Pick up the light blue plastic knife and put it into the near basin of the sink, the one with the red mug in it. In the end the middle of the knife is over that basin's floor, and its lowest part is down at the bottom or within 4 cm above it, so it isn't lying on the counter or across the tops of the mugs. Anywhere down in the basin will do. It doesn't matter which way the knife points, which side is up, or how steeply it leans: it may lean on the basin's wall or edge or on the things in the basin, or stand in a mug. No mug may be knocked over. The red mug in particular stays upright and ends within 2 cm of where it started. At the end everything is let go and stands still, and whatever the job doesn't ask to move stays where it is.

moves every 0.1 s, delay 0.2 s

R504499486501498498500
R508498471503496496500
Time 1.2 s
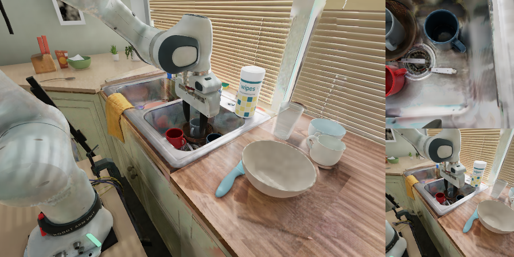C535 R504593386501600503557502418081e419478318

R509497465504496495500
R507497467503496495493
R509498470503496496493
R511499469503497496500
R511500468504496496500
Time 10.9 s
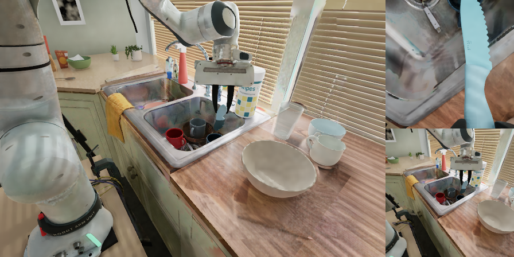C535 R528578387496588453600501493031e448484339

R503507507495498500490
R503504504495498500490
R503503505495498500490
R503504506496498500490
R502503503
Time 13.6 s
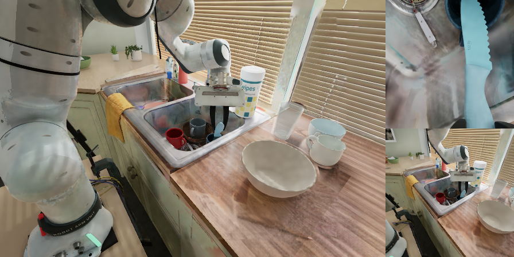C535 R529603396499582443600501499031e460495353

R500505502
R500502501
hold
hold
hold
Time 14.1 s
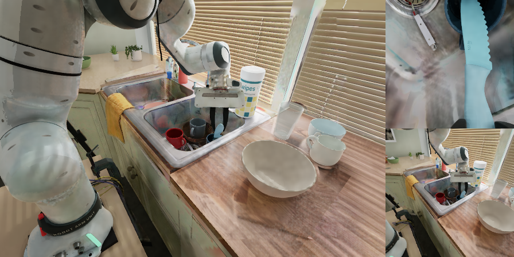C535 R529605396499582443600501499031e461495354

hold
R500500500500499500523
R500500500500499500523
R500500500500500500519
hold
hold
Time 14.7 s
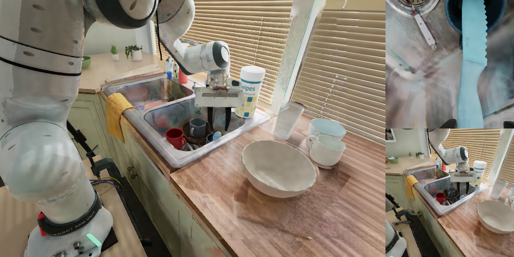C535 R529604396499582443600501500052e461495354

hold
hold
R500476500500500500509
R500451501500500500509
R499433500
R498438501
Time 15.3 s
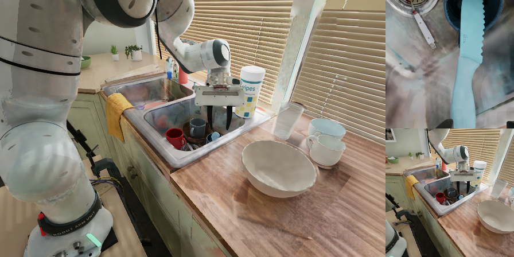C535 R530599396500582443600500499059e460494353

R499471500
R500494501
R499505500
R500502501
hold
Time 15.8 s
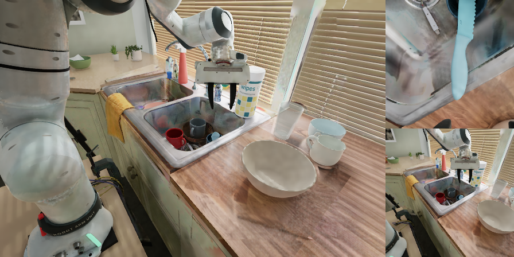C535 R529580396499582443600501499062e455490349

hold
hold
hold
hold
hold
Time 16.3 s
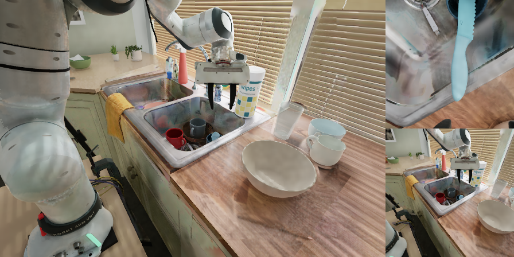C535 R529580397499582443600500499062e455490349

hold
hold
hold
hold
hold
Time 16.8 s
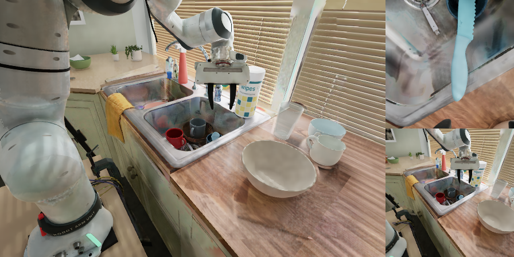C535 R529580397499582443600500499062e455490349

hold
hold
hold
hold
hold
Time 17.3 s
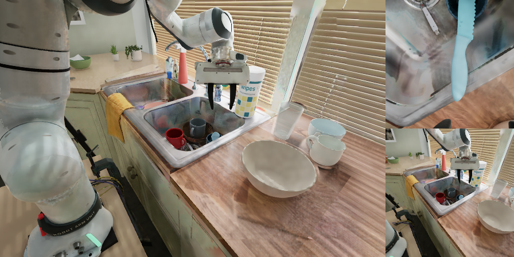C535 R529580397499582443600500499062e455490349

done
